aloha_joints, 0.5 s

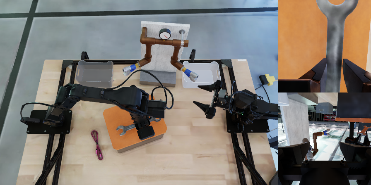R joints -6 6 0 2 14 0, 73 -225 184, 36 93 -7, -93 36 -2, 80. L joints -7 120 121 -82 -1 -27, -59 31 194, 0 -15 -99, -95 -31 5, 17. Camera -316 40 1032, 43 0 -90, 0 -100 -1
[-0.126, 2.088, 2.115, -1.432, -0.022, -0.465, 0.22, -0.104, 0.110, 0.005, 0.040, 0.236, -0.003, 1.00]

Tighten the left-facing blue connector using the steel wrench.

[0.147, 1.624, 1.676, -0.958, -0.008, -0.485, 0.00, -0.104, 0.110, 0.005, 0.040, 0.236, -0.003, 1.00]
